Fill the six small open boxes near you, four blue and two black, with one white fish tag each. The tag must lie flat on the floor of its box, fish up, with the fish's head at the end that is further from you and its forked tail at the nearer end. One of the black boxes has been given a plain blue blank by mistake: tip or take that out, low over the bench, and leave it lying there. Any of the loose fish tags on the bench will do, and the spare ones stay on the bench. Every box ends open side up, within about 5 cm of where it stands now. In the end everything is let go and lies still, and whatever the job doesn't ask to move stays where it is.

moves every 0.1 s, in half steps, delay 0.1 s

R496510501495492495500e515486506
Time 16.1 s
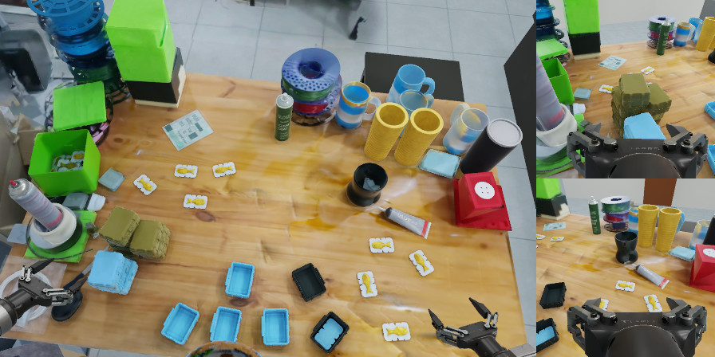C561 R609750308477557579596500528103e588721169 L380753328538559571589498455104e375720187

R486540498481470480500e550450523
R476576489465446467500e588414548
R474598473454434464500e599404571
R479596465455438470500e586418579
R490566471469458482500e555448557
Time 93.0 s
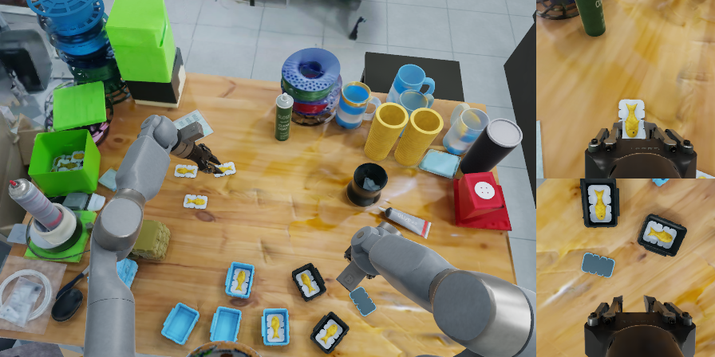C561 R564775336511598517427496568033e572626274 L462803430548587513526500404035e419713333

L498508502
L500506502
L500502502500500500466
L500502500500500500466
L500502500500500500478e492492499
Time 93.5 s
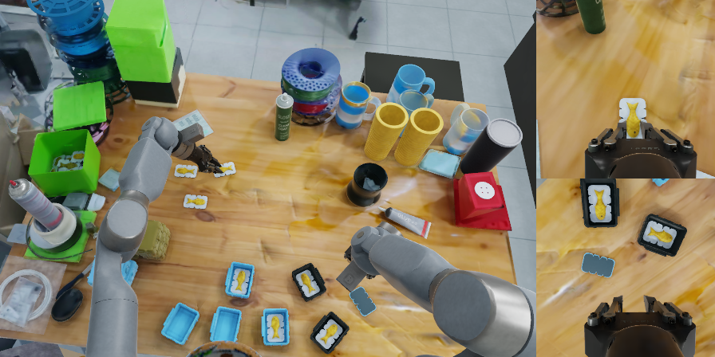C561 R564775336511598517427496568033e572626274 L462805430548586513527500404022e421715333

L500502498500500500480
L496502499500500502480e492492499
L498502500500500502480
L498496500
L498490500
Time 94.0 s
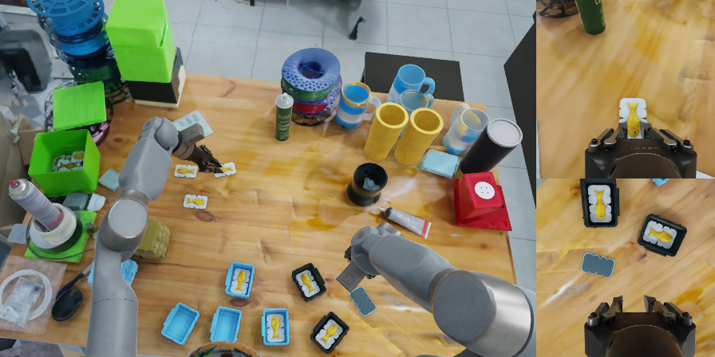C561 R564775336511598517427496568033e572626274 L462805430549586513526500404021e420714333

L498478500
L496470503
L498466502
L500470500
L498482500
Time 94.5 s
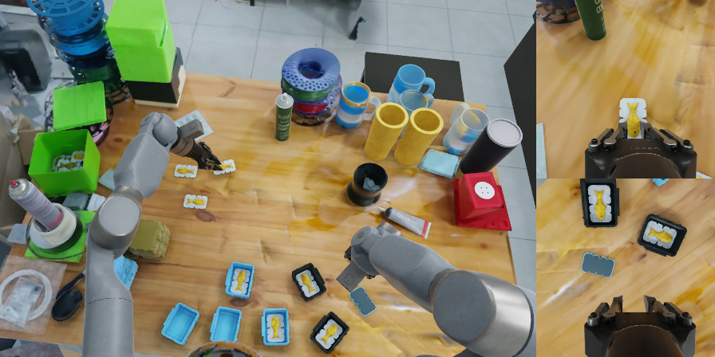C561 R564775336511598517427496568033e572626274 L462799430548587513526500404021e417709333

L498494500
hold
L496498503
L496498503
L496498503
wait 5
L504498497500502500490e496496499
L520498483500510500490e494492499
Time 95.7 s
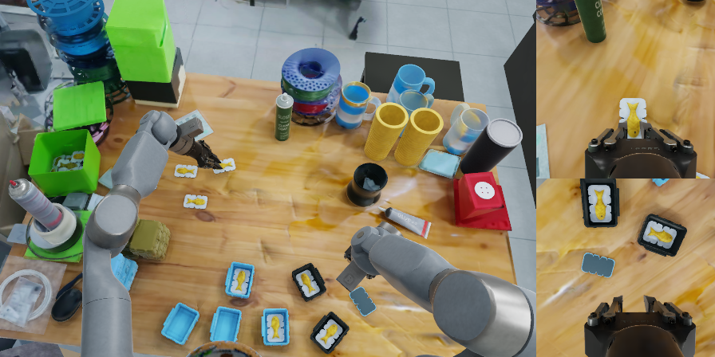C561 R564775336511598517427496568033e572626274 L462798430548587513526500404021e416708333

L543498462500524500490e492486499
L566496436500536500490e492480499
L579494416500544500490e488472500
L586492393500554500490e488468498
L585492371500562502490e488466498
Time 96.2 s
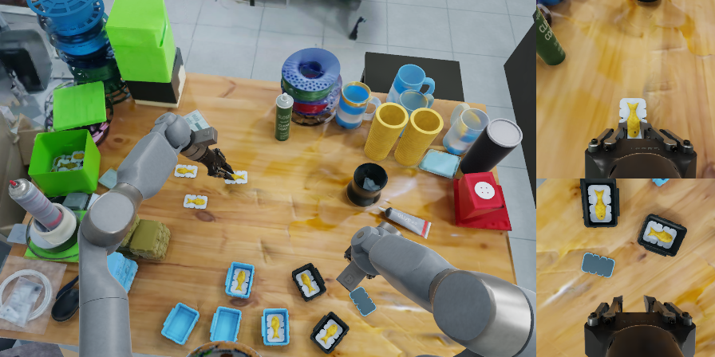C561 R564775336511598517427496568033e572626274 L474797419549587503503501400021e415704333

L579492349500568502490e486462498
L571488330500574500490e487460496
L553488317498578500490e487460496
L533486309496578501490e489460493
L515484308496578501490e487460494
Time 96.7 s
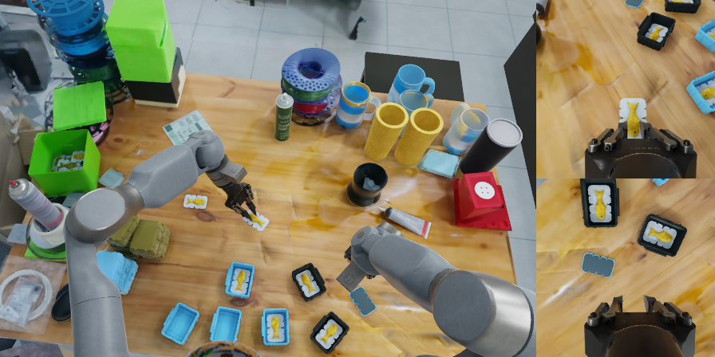C561 R564775336511598517427496568033e572626274 L493794377538588472438502422021e411693332

L493484311498578500490e487460492
L476482320498576500490e486462490
L462482330496574501490e488464490
L452482347494568501490e491468491
L447482368496560503490e491472491
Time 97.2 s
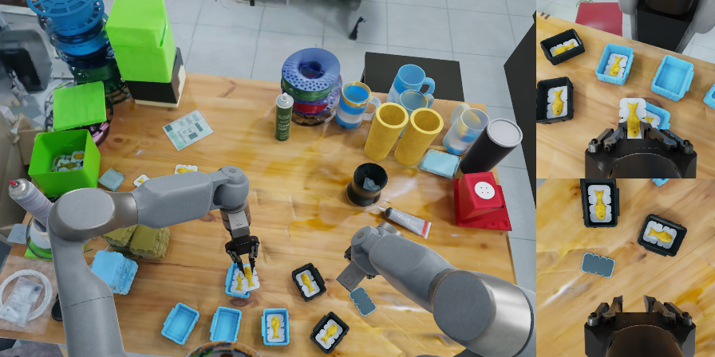C561 R564775336511598517427496568033e572626274 L489790332511588453402501479021e408684330

L446484393496552501490e489476492
L453486414496542501490e491480493
L461490439498530502490e493486495
L479492463498518500490e497490496
L492496483498508500490e498496498
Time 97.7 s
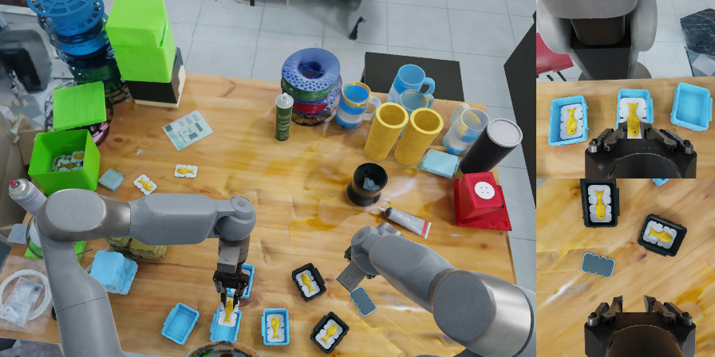C561 R564775336511598517427496568033e572626274 L478787310492587451401500516021e407679328

L497500496
hold
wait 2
L499512490
L498524484
L497528478
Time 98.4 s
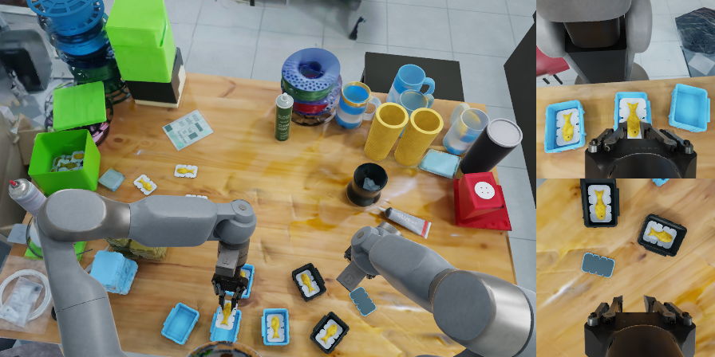C561 R564775336511598517427496568033e572626274 L478788308490587451402499519021e407679328

L495528479e507502503
L495528480e508502503
L493528483
L498528486
L498530488
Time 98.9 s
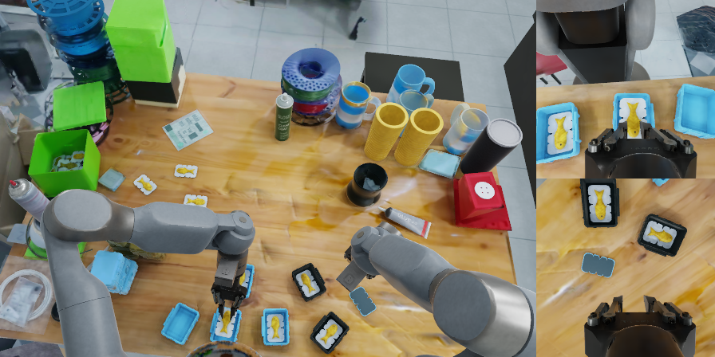C561 R564775336511598517427496568033e572626274 L477795305490587451402499519021e408682329

L499530494
L500530498
L500524500
L500518500
L502512500
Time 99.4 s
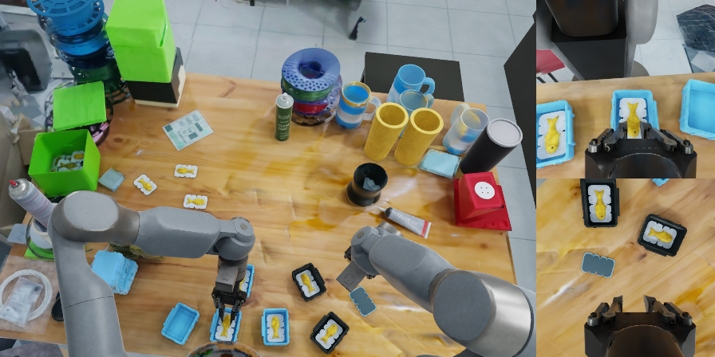C561 R564775336511598517427496568033e572626274 L476802304490587451402499519021e409686330

L502508498
L500504500500500500514
L500502500500500500509
L500502500500500500507
hold
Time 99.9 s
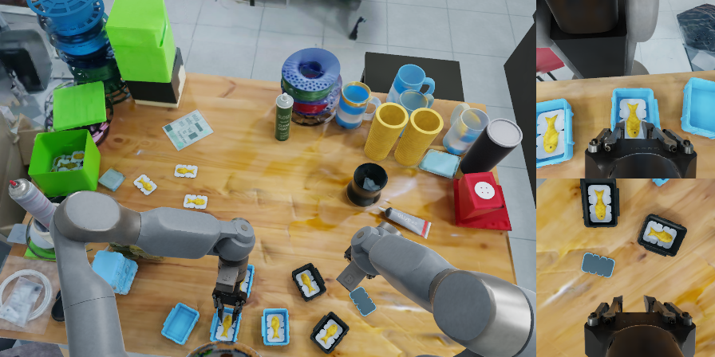C561 R564775336511598517427496568033e572626274 L476803304490587451402499519029e409687330

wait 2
L500494500
L500488500
L500478500
L500470500
L500466502
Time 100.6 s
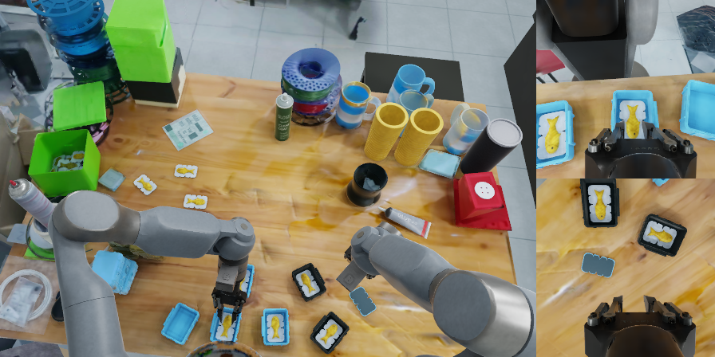C561 R564775336511598517427496568033e572626274 L476801303490586451402499519029e409685330

L500466500
L500466500
L500468500
L500468502
L500466500
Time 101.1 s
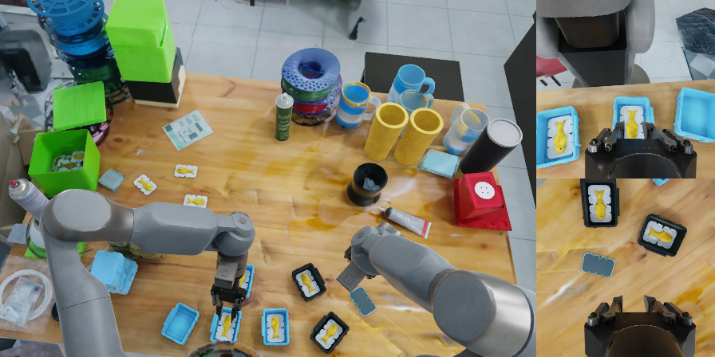C561 R564775336511598517427496568033e572626274 L476793303490586451402499519029e407680328

L500466500
L500466500
L500468500
L500468502e501466490
L500466500500502498506e503462490
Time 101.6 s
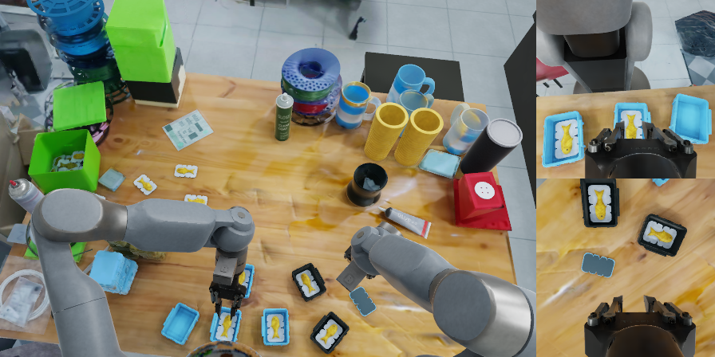C561 R564775336511598517427496568033e572626274 L476785303490586451402499519029e406675327

L500468500502502500506
L500482500
L498494500
hold
hold
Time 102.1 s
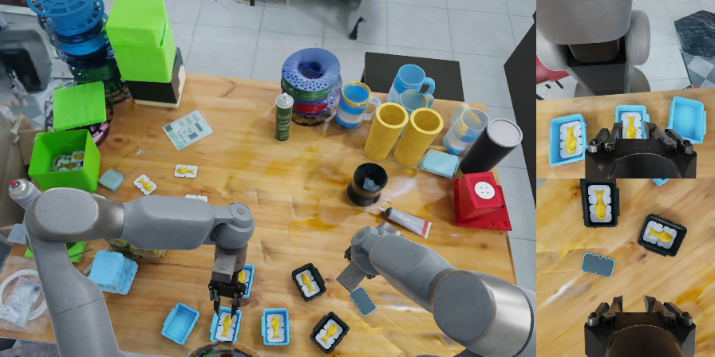C561 R564775336511598517427496568033e572626274 L477781304490587451402500519034e407670325

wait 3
L503502508500492500500e498502500
L513512535501474504500e502502502
L523528577505448509500e509504505
L523544622510426517500e513508508
L511556662515412520500e516510510
L488562702521404523500e518510510
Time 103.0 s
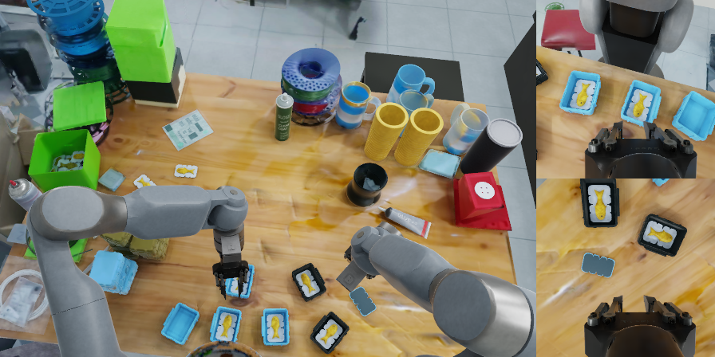C561 R564775336511598517427496568033e572626274 L481787322503589454403491476034e408671326

L456558727526400527500e520510509
L423548737530402528500e520510509
L394534733532408528500e517510508
L381516711532418526500e515508508
L381500675530432524500e513506506
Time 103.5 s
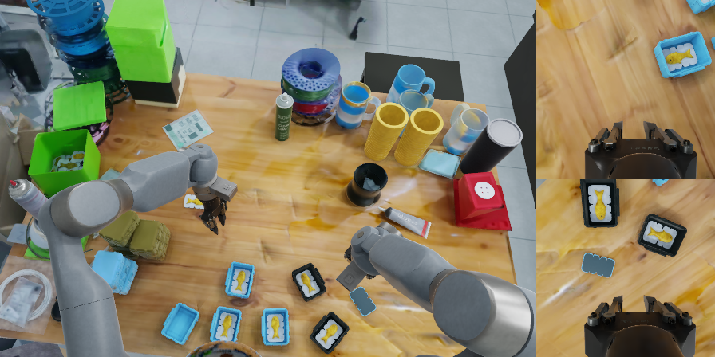C561 R564775336511598517427496568033e572626274 L463798378509598484460489409034e413673328

L401490627525450519500e511504505
L438492576516470512500e507504503
L472496530505488505500e504504501
L495500509
L496504501
